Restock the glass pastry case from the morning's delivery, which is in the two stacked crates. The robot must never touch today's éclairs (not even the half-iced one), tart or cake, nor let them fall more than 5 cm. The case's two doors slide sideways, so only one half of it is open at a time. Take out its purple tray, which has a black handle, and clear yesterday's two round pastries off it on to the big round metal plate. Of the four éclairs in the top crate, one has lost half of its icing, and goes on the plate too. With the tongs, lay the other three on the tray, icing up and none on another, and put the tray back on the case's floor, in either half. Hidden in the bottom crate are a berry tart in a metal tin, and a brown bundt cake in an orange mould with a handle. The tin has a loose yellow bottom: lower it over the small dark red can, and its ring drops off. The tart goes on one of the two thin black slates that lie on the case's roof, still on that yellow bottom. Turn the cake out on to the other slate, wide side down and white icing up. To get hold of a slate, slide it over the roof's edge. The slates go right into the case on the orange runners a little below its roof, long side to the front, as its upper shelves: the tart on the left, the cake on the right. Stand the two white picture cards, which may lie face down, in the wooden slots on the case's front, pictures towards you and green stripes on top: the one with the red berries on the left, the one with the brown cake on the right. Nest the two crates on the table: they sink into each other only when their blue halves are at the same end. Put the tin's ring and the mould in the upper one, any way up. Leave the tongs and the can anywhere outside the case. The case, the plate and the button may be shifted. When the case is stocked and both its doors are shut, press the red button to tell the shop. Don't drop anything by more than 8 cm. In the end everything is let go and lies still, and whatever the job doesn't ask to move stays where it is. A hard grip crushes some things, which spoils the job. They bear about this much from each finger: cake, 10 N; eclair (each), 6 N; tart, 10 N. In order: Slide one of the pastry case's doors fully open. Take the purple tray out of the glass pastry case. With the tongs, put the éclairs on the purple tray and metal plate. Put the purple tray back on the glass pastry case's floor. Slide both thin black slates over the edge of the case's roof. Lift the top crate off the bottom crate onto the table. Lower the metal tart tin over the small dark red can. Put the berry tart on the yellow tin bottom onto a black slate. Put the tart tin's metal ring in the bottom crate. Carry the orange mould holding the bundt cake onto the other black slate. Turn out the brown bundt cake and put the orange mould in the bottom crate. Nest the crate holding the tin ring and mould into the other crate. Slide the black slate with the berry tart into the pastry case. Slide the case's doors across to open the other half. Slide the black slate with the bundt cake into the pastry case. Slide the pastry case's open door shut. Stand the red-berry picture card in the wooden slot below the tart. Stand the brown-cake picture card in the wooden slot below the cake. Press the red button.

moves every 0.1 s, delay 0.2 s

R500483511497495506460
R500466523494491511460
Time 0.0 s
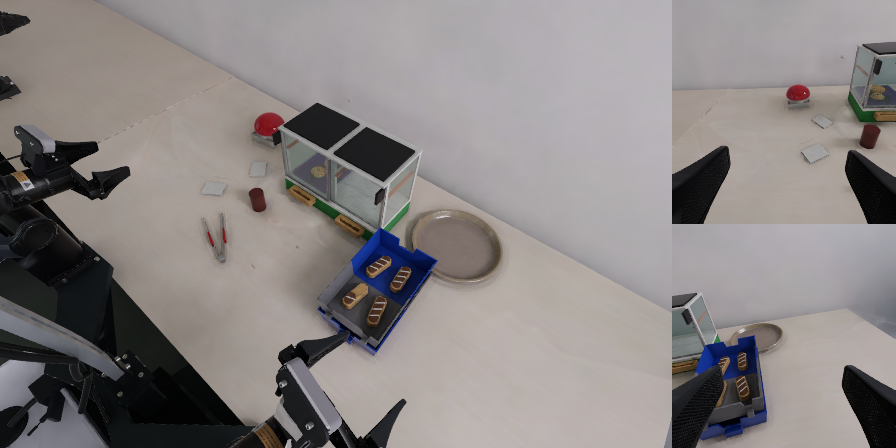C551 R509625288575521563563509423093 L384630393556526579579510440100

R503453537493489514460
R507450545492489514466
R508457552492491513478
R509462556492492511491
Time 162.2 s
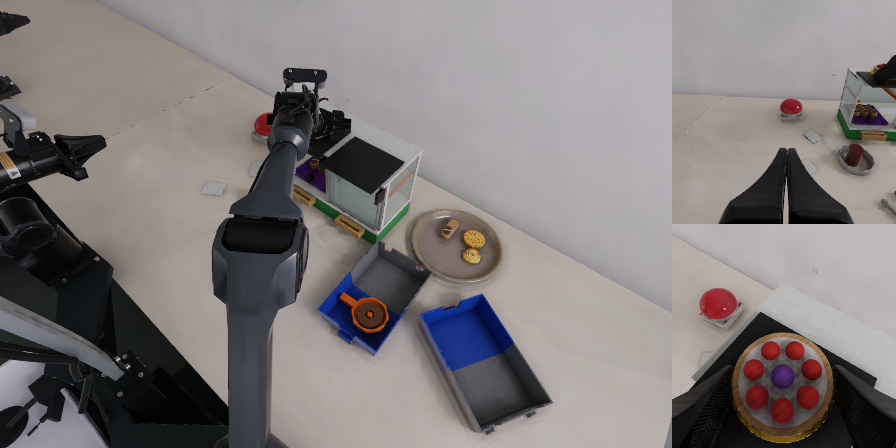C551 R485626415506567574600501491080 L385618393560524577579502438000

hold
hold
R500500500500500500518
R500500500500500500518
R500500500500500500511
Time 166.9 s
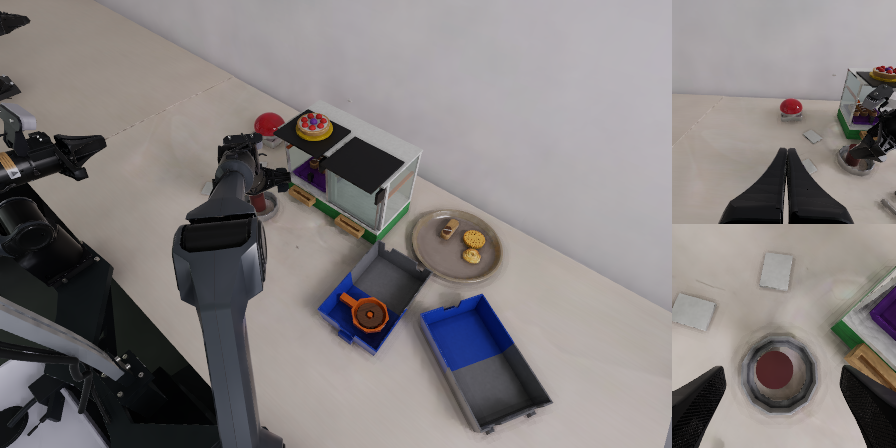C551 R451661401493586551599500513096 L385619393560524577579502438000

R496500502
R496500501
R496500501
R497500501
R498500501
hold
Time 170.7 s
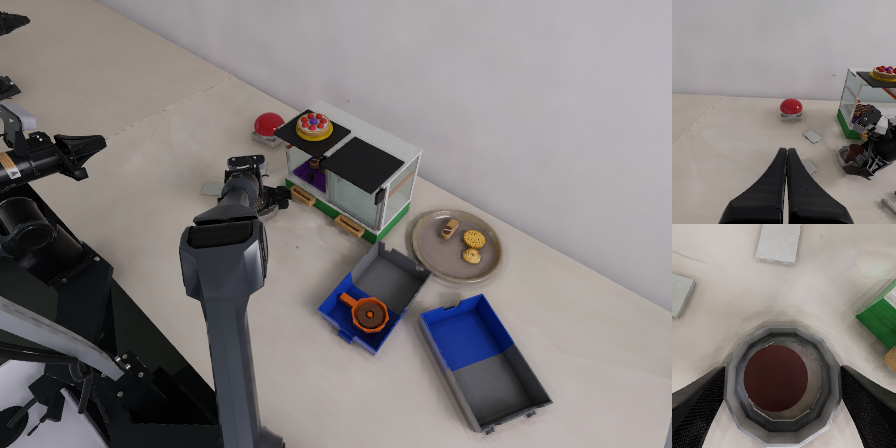C551 R450675401492585552599500514090 L385619393560524577579502438000

R500499500500500500492
R500499501500500500495
R500499500500500500495
R500499500500500500506
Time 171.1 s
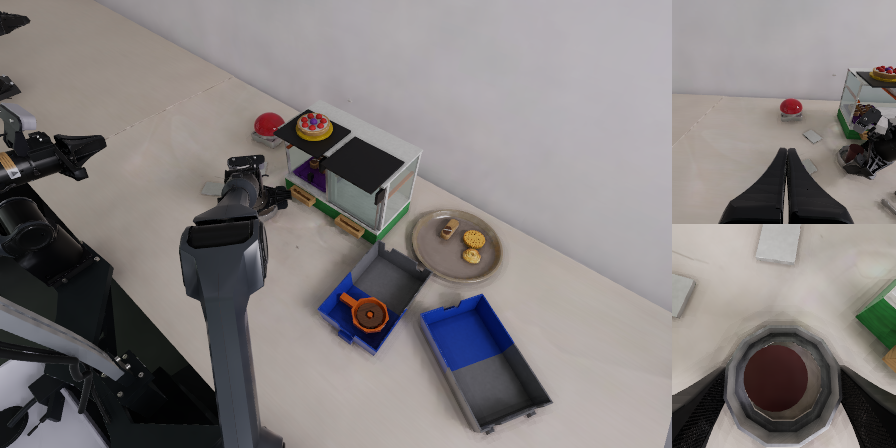C551 R450675402492585552599500514088 L385619393560524577579502438000

hold
hold
hold
R500482500
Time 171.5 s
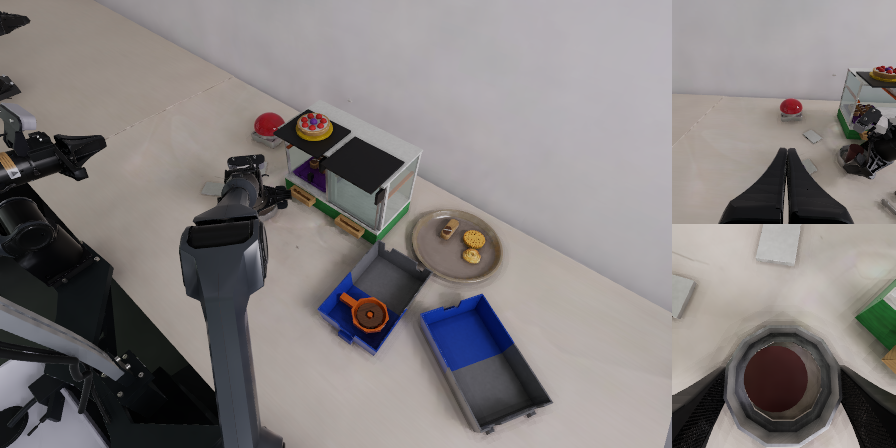C551 R450675402492585552599500514088 L385619393560524577579502438000

R500464500
R500449499
R500441500
R513449491500501499500
R525461482497502499500
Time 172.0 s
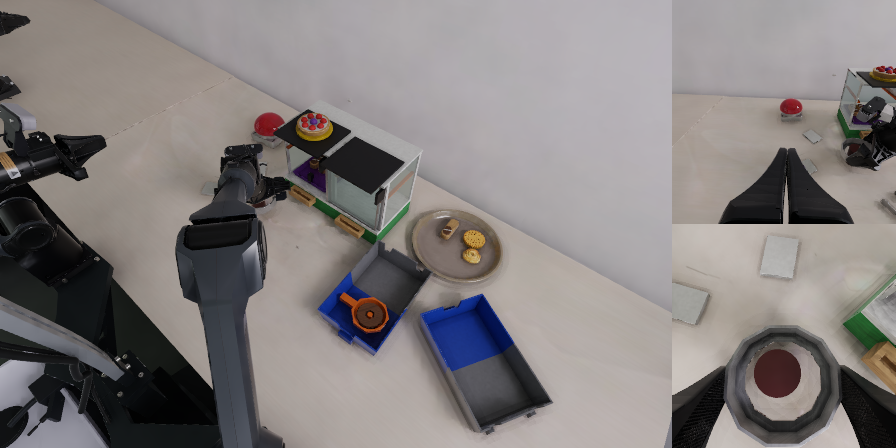C551 R450663402493585551599500514088 L385619393560524577579502438000

R533479474495502499500
R539495470494502498500
R539505467493502498500
R527506476495501498500
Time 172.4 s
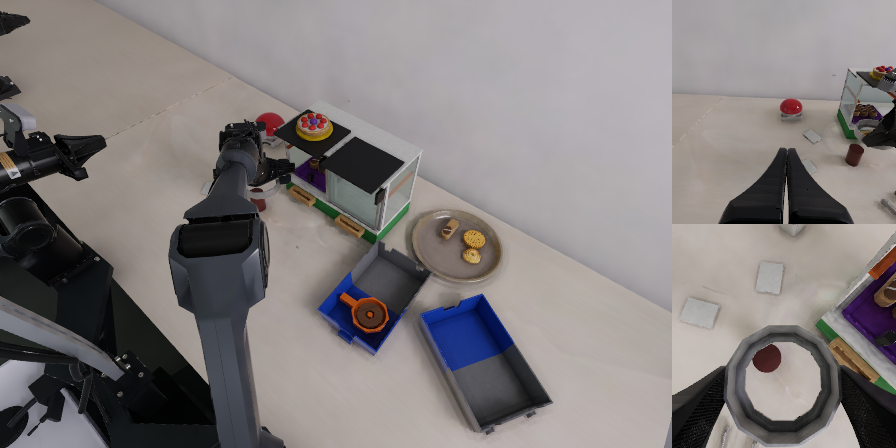C551 R458651396494587550599501511088 L385619393560524577579502438000

R524504476496500499500
R525503473496500499500
R529504467495501499500
R523503476497501499500
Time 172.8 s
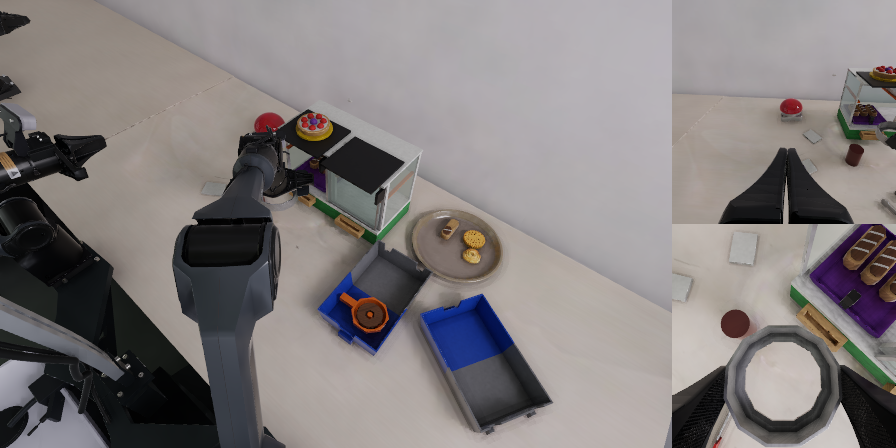C551 R468652386496590544600500509088 L385619393560524577579502438000

R524503477498501499500
R527502475498501500500
R532502471498502500500
R526501480
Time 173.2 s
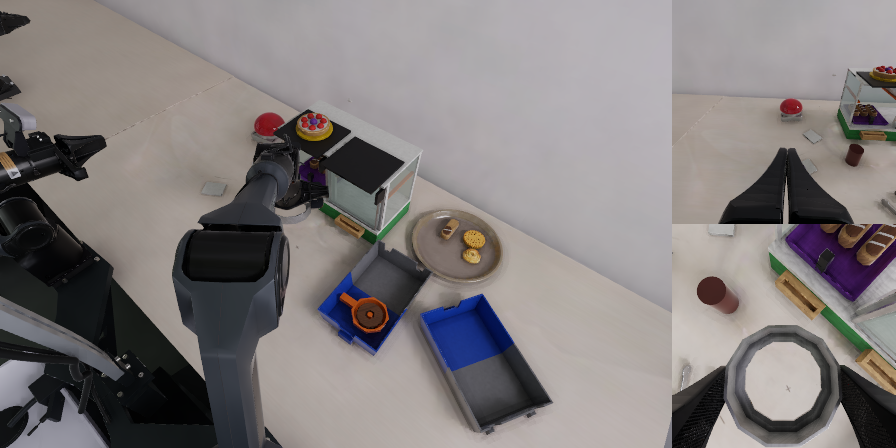C551 R474653378497591540600501507088 L385619393560524577579502438000

R528500483500502499500
R532498484500502499500
R537498481500502499500
R530499485
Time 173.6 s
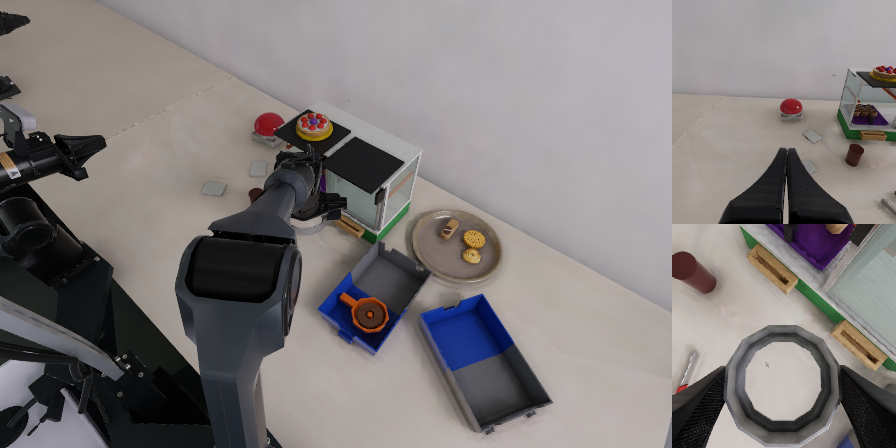C551 R483652372497592539600501504088 L385619393560524577579502438000

R529500483500502499500
R531500481500503499500
R536500478500503499500
R529500483
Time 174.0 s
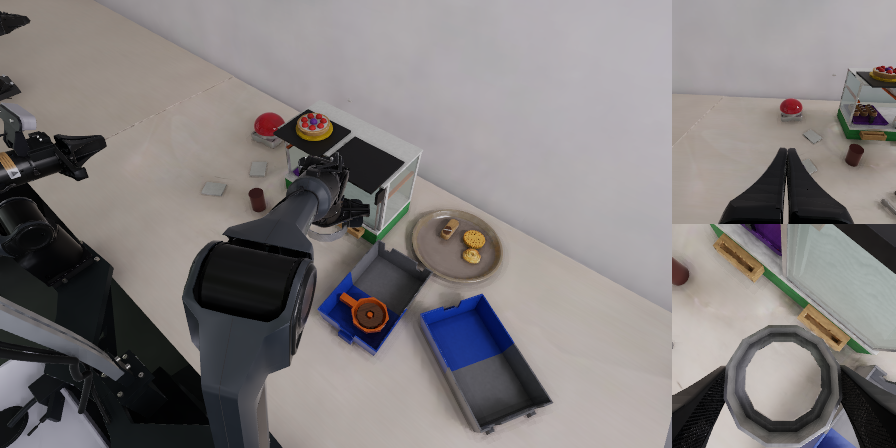C551 R495651366499592539600501499088 L385619393560524577579502438000

R529504483501502499500
R531508481501503499500
R535510478500503499500
R528508484500503499500
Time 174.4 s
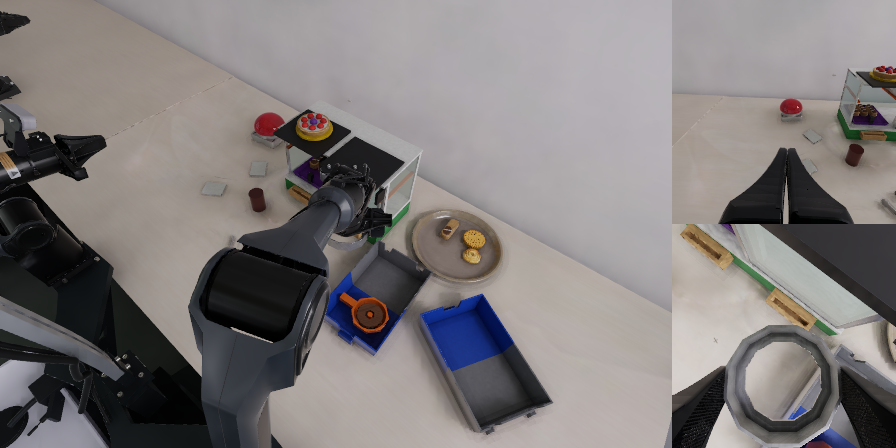C551 R505651360501592539600501495088 L385619393560524577579502438000

R527510484501503499500
R530514483501504499500
R527515483501503499500
R530516482500504499500
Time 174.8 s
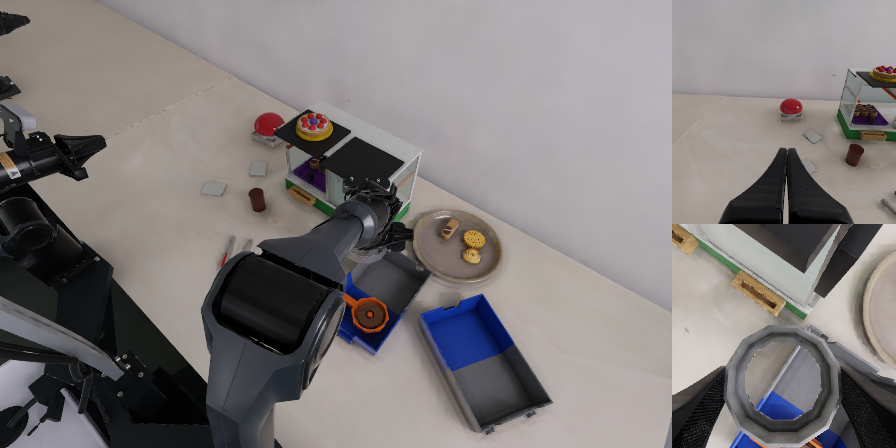C551 R513654356502592540600501492088 L385619393560524577579502438000

R529519480500504499500
R520516485
R513518489
R509520492499501500500
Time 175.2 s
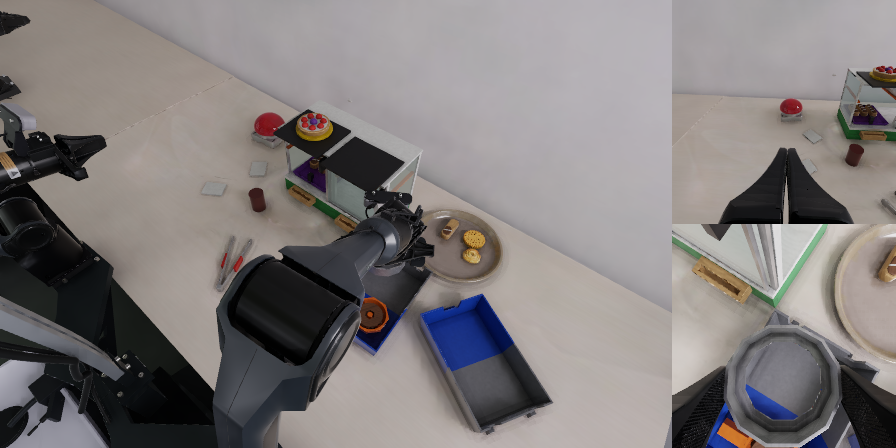C551 R523657350505591541599501486088 L385619393560524577579502438000

R505518494
R503514495
R502516496
R501520497
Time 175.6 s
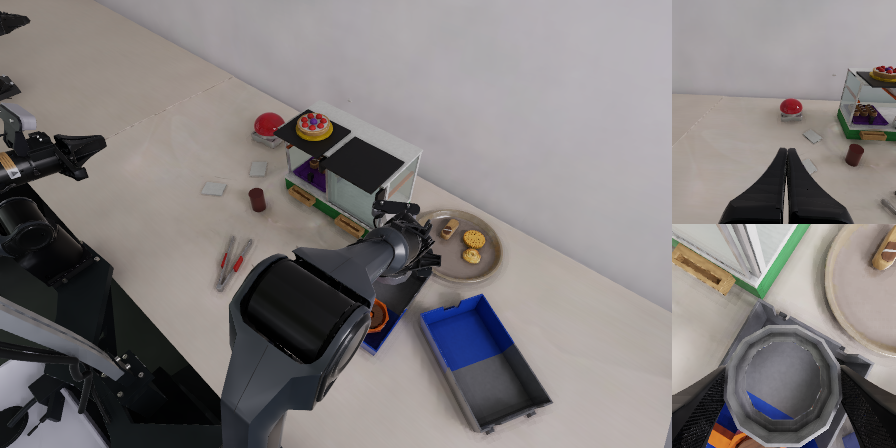C551 R524660349505591541599501486088 L385619393560524577579502438000

R501519496
R501520496
R501519496
R501519496
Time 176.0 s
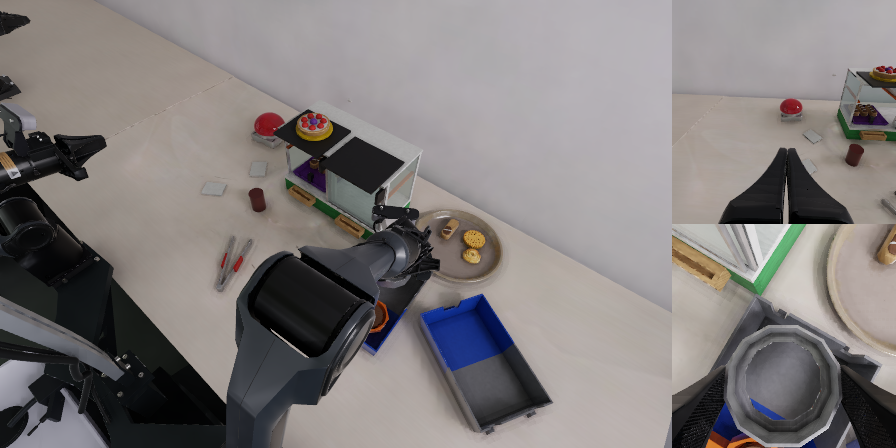C551 R524664349505591541599501486088 L385619393560524577579502438000

R501516496
R501515496
R501515496
R500516496
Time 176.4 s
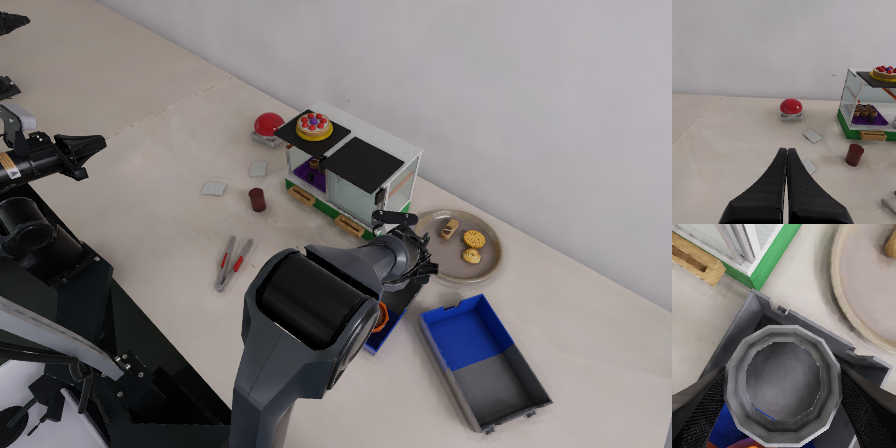C551 R524666350505591541599501486088 L385619393560524577579502438000

R500517496
R500514496
R500511495
R500508495
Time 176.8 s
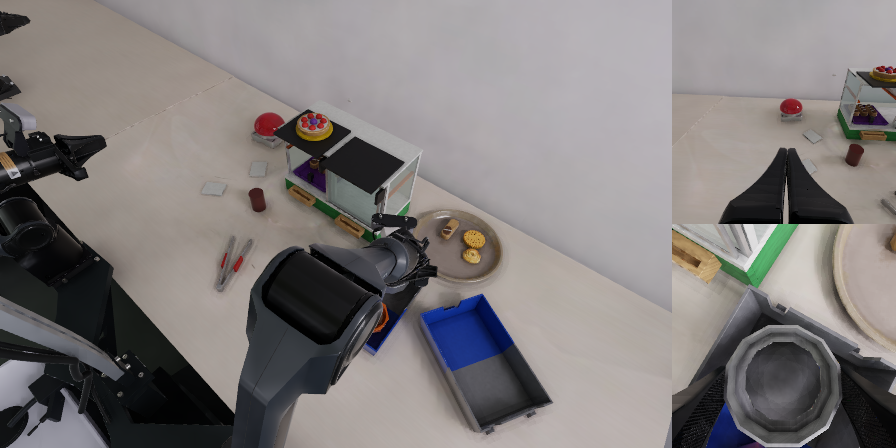C551 R524669350505591541599501486088 L385619393560524577579502438000

R500508495
R500507495
R500507496
R500506496
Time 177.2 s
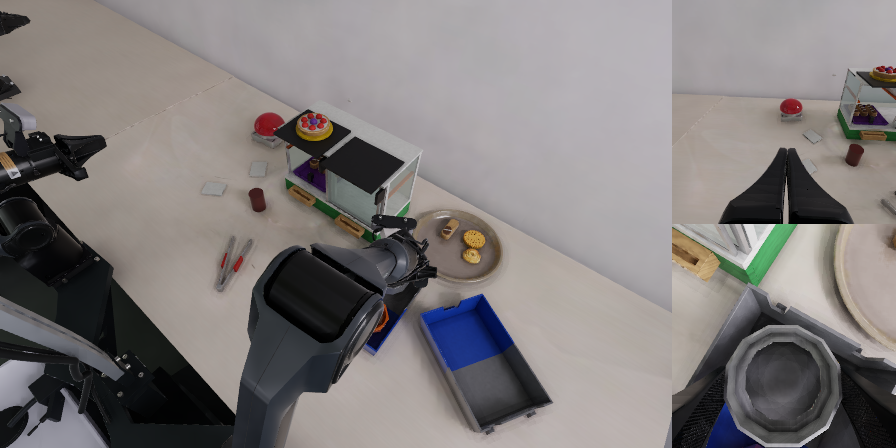C551 R524669349505591541599501486088 L385619393560524577579502438000

R501504498
R501502499
R500501500
hold
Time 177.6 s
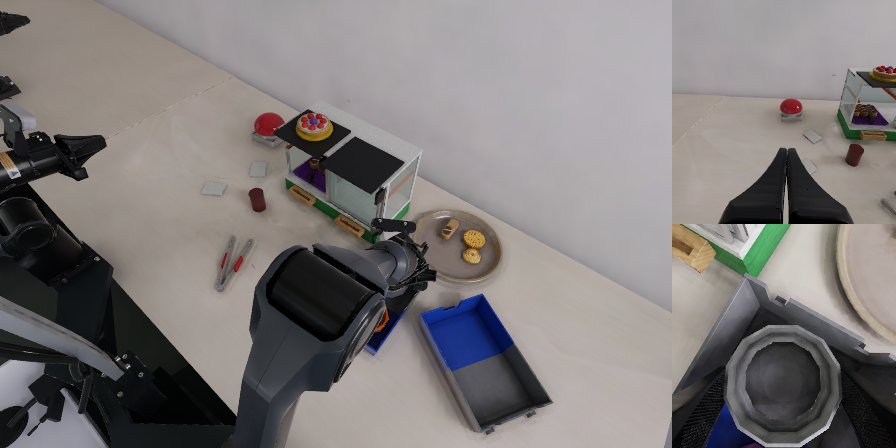C551 R524671349505591540599501486088 L385619393560524577579502438000

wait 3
R500500500499500500514
R500500500499500500507
hold
hold
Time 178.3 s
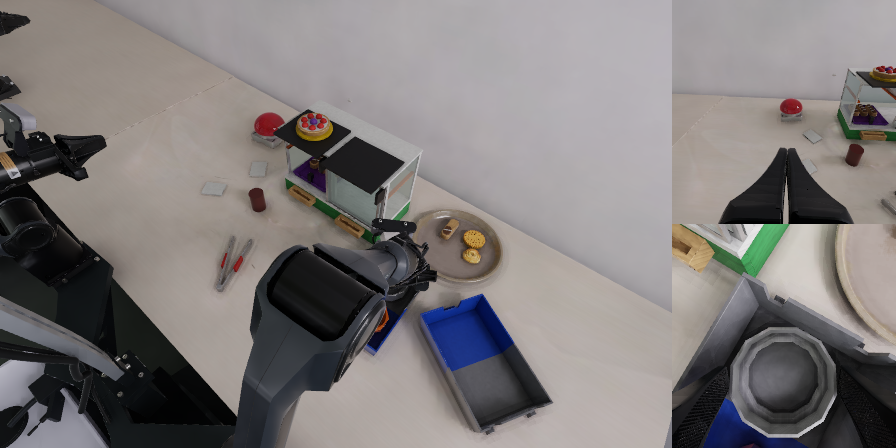C551 R525671349505591540599501486096 L385619393560524577579502438000

hold
hold
hold
hold
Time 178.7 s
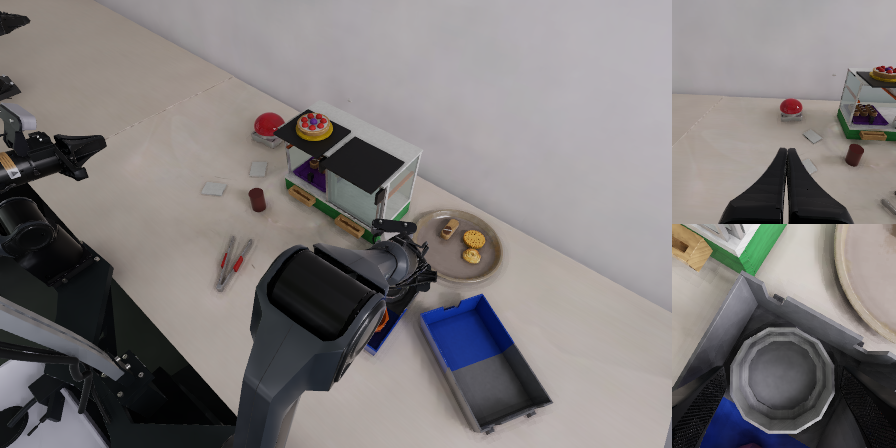C551 R525671348505592540599501485095 L385619393560524577579502438000

R499486500
R498472499
R495469495498506502500
R491470491496512504500
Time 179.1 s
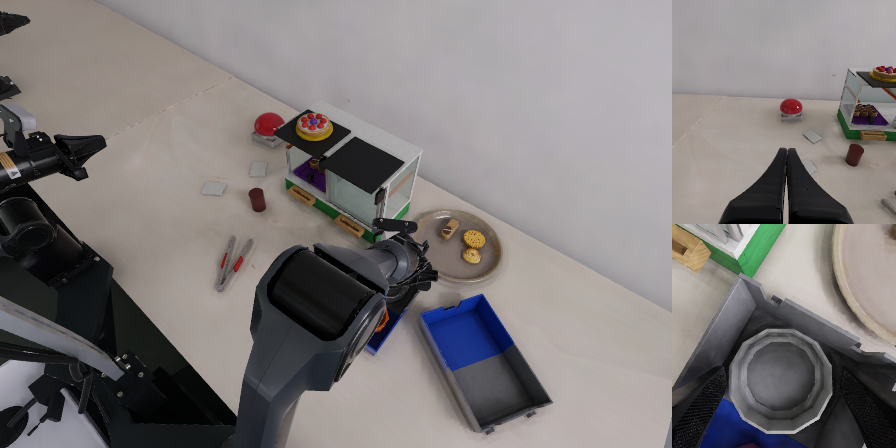C551 R525667348505592539599501485095 L385619393560524577579502438000

R489481487494518505500
R488489485493520505500
R490493485494522503500
R491495484494523502500
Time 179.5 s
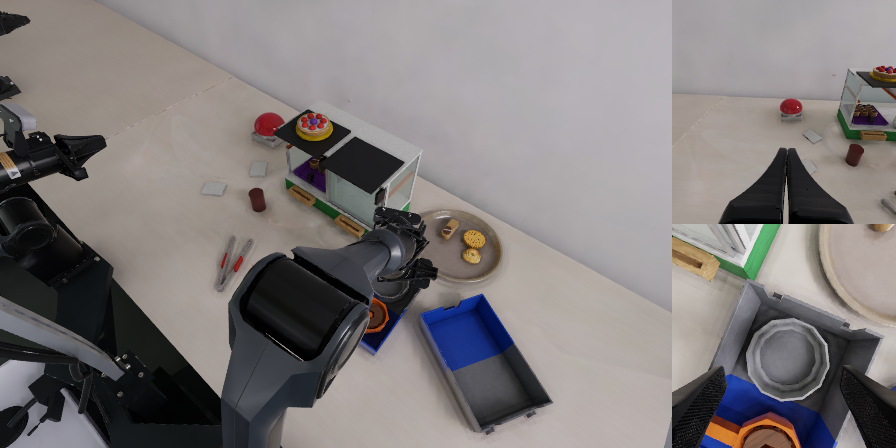C551 R522662345507595531594504466095 L385619393560524577579502438000

R492496482494523501500
R493498480494523500500
R493498480495523499500
R492499480496524498500
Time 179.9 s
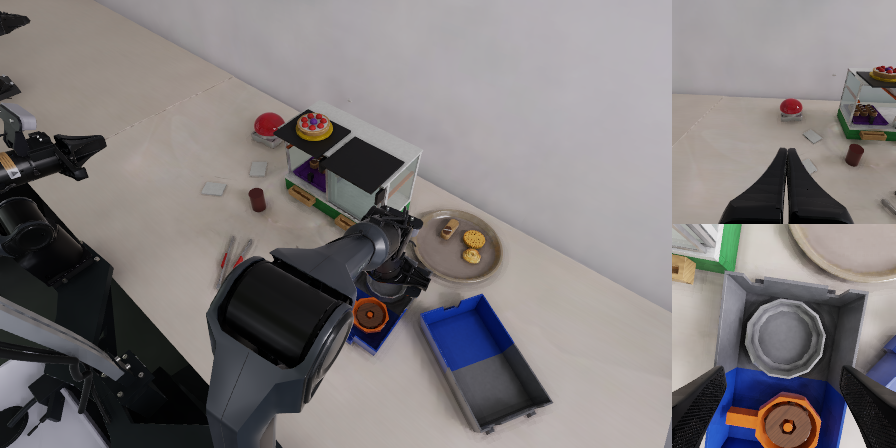C551 R521660341513596523584501446095 L385619393560524577579502438000

R492500481497524497500
R491501481498524496500
R491501481499524496500
R492501481500524495500
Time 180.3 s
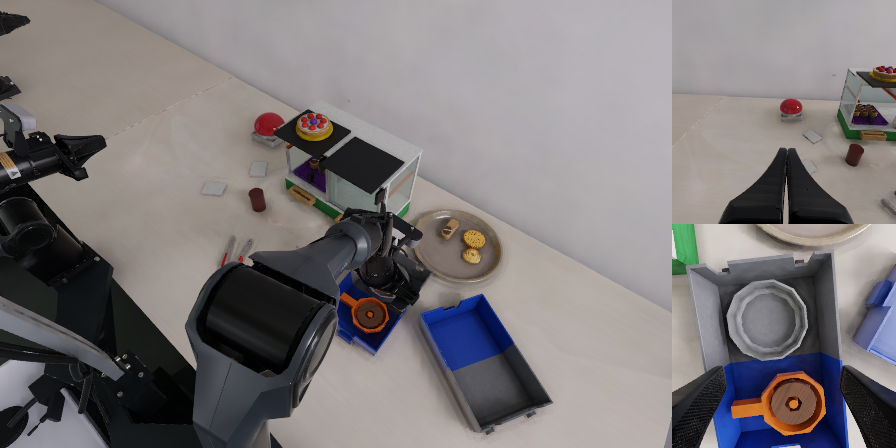C551 R519660336522596514566496425095 L385619393560524577579502438000

R493500482501523494500
R494500484502521493500
R495499488502515495500
R496498489503515495500
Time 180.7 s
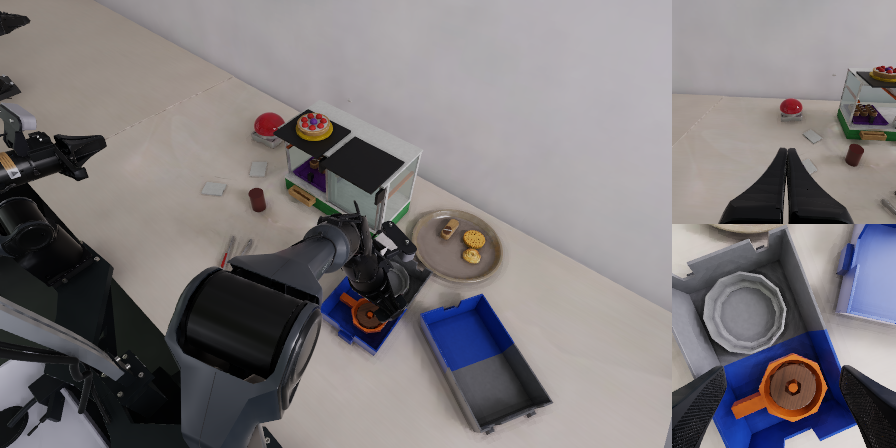C551 R517660332532594509545494411095 L385619393560524577579502438000

R496498488504515494500
R496498489504513495500
R497498489505515494500
R497496489507516493500
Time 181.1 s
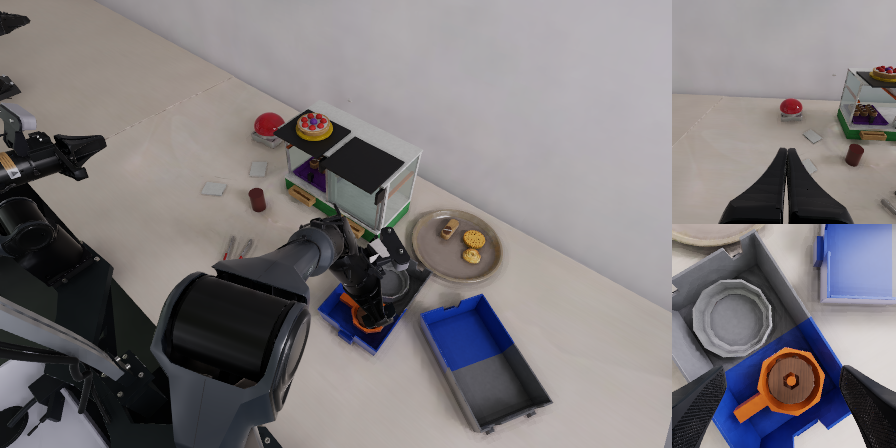C551 R516660330539592508528496404095 L385619393560524577579502438000

R497497490505513494500
R499498492502507496500
R500499494
R499500494
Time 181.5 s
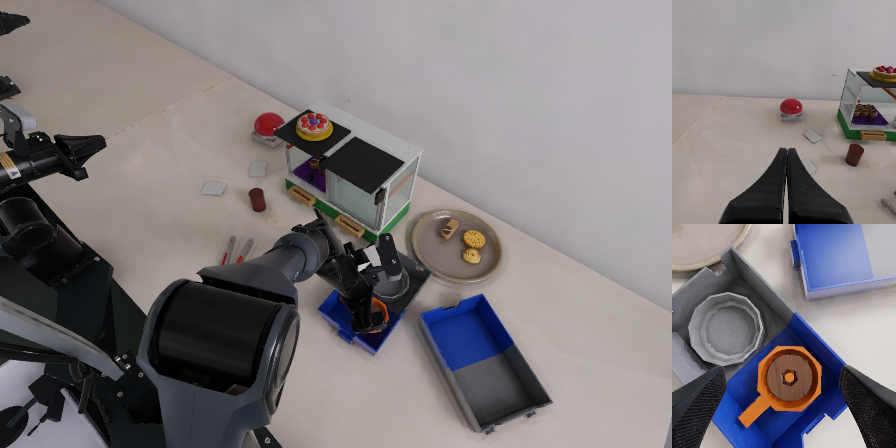C551 R516659329545589508514502401095 L385619393560524577579502438000

R499500494
R499500494
R499500495
R499500497
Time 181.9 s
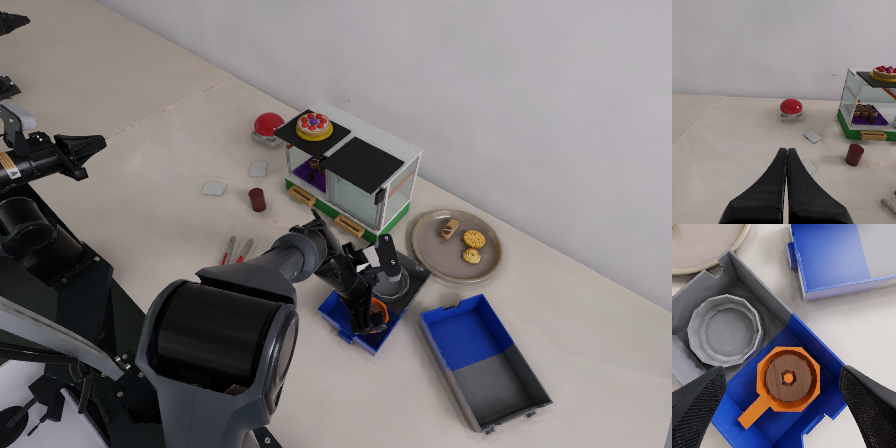C551 R516659328546589507514501401095 L385619393560524577579502438000

hold
hold
hold
hold
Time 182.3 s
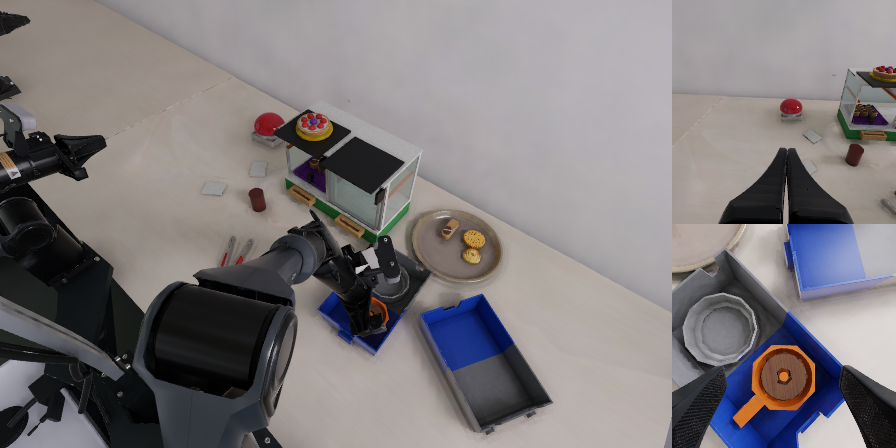C551 R516659327546588507515500401094 L385619393560524577579502438000

R499506500501501500495
R498512499501502501495
R497518500501502501492
R497522503501501501492
R497520504501500501492
R498517504501500501492
